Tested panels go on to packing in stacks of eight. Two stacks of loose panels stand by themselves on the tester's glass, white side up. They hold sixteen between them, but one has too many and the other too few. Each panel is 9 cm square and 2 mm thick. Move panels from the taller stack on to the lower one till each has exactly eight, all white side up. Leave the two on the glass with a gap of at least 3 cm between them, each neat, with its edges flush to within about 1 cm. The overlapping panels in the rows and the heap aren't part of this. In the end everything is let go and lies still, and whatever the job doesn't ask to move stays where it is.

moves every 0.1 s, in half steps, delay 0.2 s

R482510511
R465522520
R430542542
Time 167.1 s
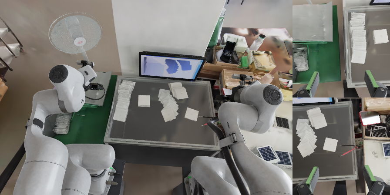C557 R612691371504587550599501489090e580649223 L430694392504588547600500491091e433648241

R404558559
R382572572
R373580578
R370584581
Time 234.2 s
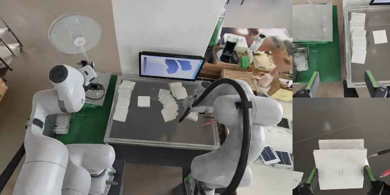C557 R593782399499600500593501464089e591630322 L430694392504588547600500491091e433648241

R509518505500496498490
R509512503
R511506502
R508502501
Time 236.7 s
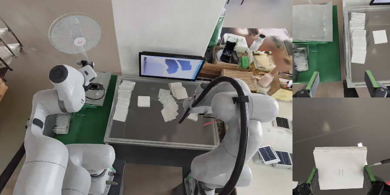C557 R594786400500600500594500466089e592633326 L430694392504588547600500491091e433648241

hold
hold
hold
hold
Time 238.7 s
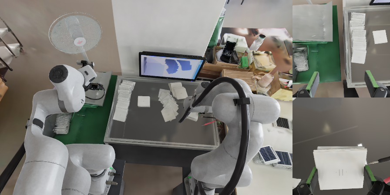C557 R595782401500600501594500465090e592631323 L430694392504588547600500491091e433648241

R494430489
R492450487
R489470486
R489484486
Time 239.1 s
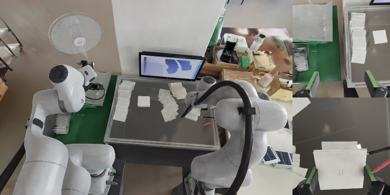C557 R596771402502600501594499465090e590627315 L430694392504588547600500491091e433648241

R489490486497500505500
R490492488497500505500
R490490489
R488490492
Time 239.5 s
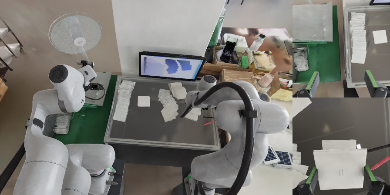C557 R596770401502600501594498465090e590627313 L430694392504588547600500491091e433648241

R488490492
R488490492
R490490491
R490490491
R492490491
R495490493
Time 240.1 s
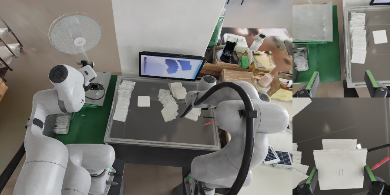C557 R595770401502600501594499465090e590627313 L430694392504588547600500491091e433648241

R495490493
R497492494
R497494494
R499496494
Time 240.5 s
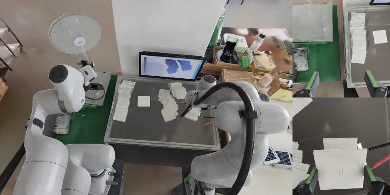C557 R594769401501600501594499465090e590626313 L430694392504588547600500491091e433648241

R499496494
R499496496
R499496496
R499496496
R499496496
R499496496
R500496498
R500496498
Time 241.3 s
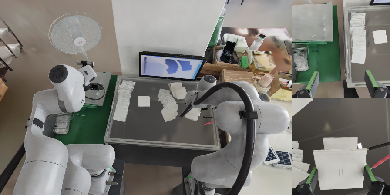C557 R594769400501600500594499465090e590626313 L430694392504588547600500491091e433648241

hold
hold
hold
hold
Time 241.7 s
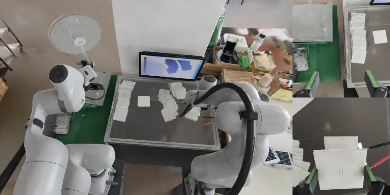C557 R594768400500600500594500466090e590626312 L430694392504588547600500491091e433648241

R502510500500500498489
R500522498497500494489
R496540499496498488490
R494558501495496483490
R493568505495498481490
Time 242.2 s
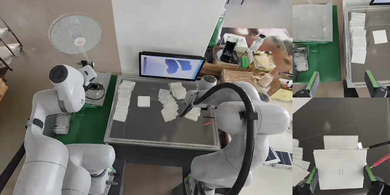C557 R594769399501600499594499466090e590626313 L430694392504588547600500491091e433648241

R490572512495498483490
R493564519498500486490
R498556525501500492490
R502544526503502493490
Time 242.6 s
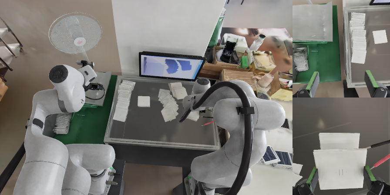C557 R593776396508600495594491468090e590628317 L430694392504588547600500491091e433648241

R504536526505502495490
R506534523505502495490
R508534521505500495490
R505530519503500495490
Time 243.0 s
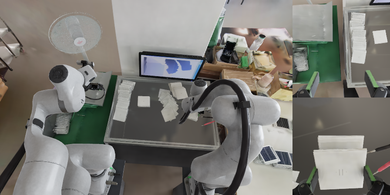C557 R593781397509599494594489468090e590630322 L430694392504588547600500491091e433648241

R503526520
R501520520
R502516522505500495490
R501514520505500495490
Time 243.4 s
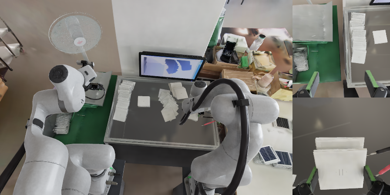C557 R593783397510599494594489468090e590631323 L430694392504588547600500491091e433648241

R501514520505500495490
R501514518
R501514518
R501514518
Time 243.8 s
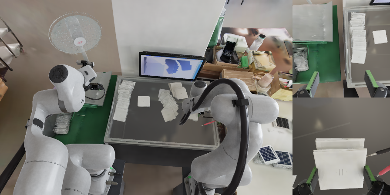C557 R593783397510599494594489469090e590631324 L430694392504588547600500491091e433648241

R501514518
R501514518
R498514514
R500512512
R499508508
R501504506
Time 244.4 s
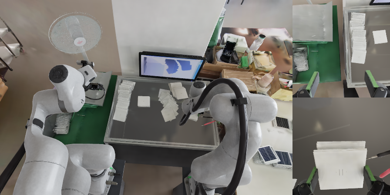C557 R593784399511599496594488469090e590632325 L430694392504588547600500491091e433648241

R501500504
hold
hold
hold
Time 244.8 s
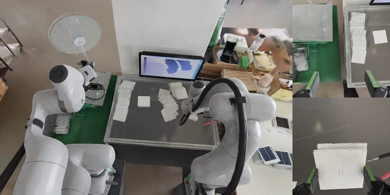C557 R593785399511599496594488468090e589633326 L430694392504588547600500491091e433648241

R502500502500502500514
R502502502
R500504502
R500506502
R500506502500504500500
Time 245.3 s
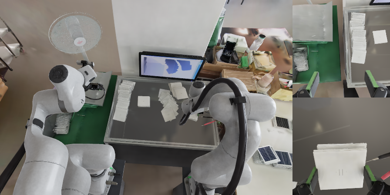C557 R593785399512599496594488468090e589633326 L430694392504588547600500491091e433648241

R500508502
R500506502
R500506502
R500506502500502500500
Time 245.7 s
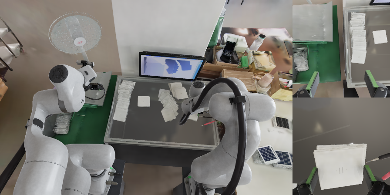C557 R593786399512599496593488467090e589633327 L430694392504588547600500491091e433648241

R502506502
R502506502500504500500
R502506502
R502506502
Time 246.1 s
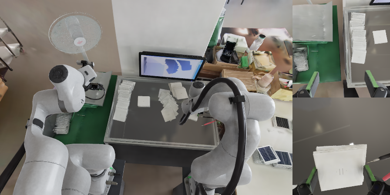C557 R594786400512599496593488466090e589633327 L430694392504588547600500491091e433648241

R502506502500504500500
R502506502
R502506502
R500506502
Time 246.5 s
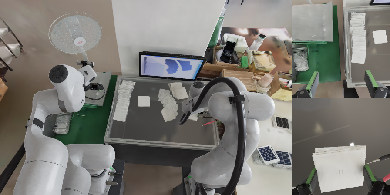C557 R594787400512599496593488464090e590634328 L430694392504588547600500491091e433648241

R500504502
hold
hold
hold
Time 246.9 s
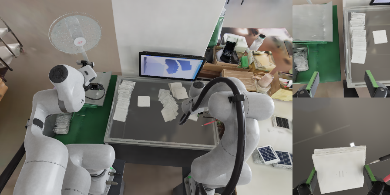C557 R594787400512599496592488463090e590634328 L430694392504588547600500491091e433648241

R500498500
R502496500
R502494500498502500500
R504492499
R506490499
R506490497498504500500
R507488495
R507488495
R505484495
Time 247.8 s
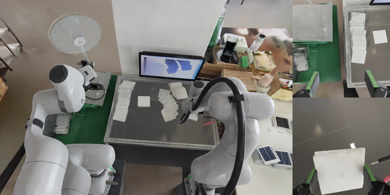C557 R595787401512599496592488463090e590634328 L430694392504588547600500491091e433648241

R505482493
R503474491
R500464488
R498454488497504505500
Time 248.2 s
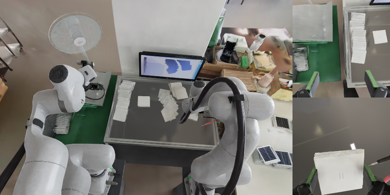C557 R595786402512599497592488462090e590634328 L430694392504588547600500491091e433648241

R498446488499502506500
R497430492500498512500
R497416492501494518500
R501416494501494520500
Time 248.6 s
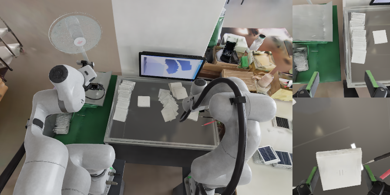C557 R596782403511599498591489461090e590632325 L430694392504588547600500491091e433648241

R504420497503494518500
R501440494500494514500
R499458492500494510500
R494476489497496509500
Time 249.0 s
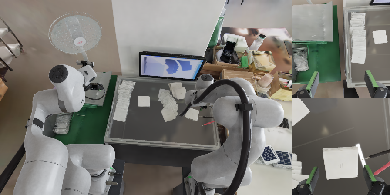C557 R596772406504600500592496462090e590629319 L430694392504588547600500491091e433648241

R494486487497496507500
R493490485497496507500
R495490485497498507500
R495490485497498507500
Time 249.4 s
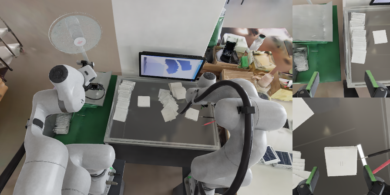C557 R596769406503600502593498463090e590628317 L430694392504588547600500491091e433648241

R495490485497498505500
R495490485497498505500
R495490485497498505500
R495490485497498505500
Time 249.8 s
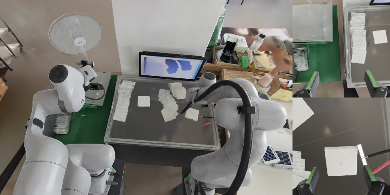C557 R596769406502600502593499463090e591628316 L430694392504588547600500491091e433648241

R495490485497498505500
R495490485497498505500
R498490486497498505500
R498492490
R501494492
R499498494
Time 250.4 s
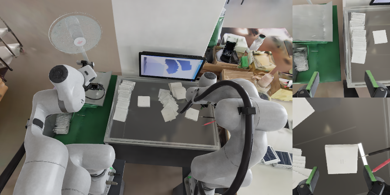C557 R596768405501600500593499463090e591628316 L430694392504588547600500491091e433648241

R499500494
R499500494
R499500494
R499500494
R499500494
R499498496
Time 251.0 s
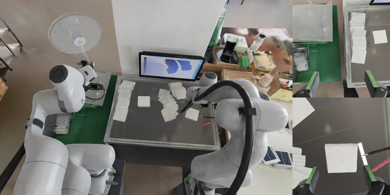C557 R596768405500600500593500464090e591627315 L430694392504588547600500491091e433648241

hold
hold
hold
hold
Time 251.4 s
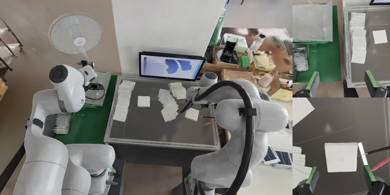C557 R596768405500600500593500464090e591627315 L430694392504588547600500491091e433648241

hold
hold
hold
hold
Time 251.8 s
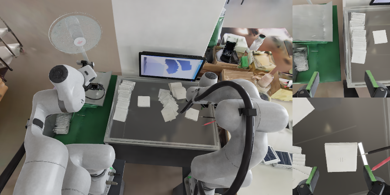C557 R596768405500600500593500464090e591627315 L430694392504588547600500491091e433648241

hold
hold
hold
hold
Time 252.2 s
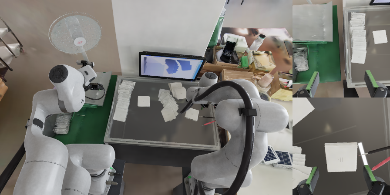C557 R596768405500600500593500464090e591627315 L430694392504588547600500491091e433648241

hold
hold
hold
hold
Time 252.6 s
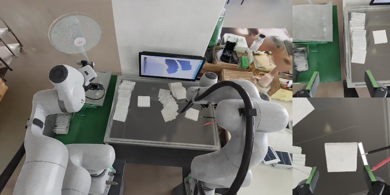C557 R596768405500600500593500464090e591627315 L430694392504588547600500491091e433648241

done
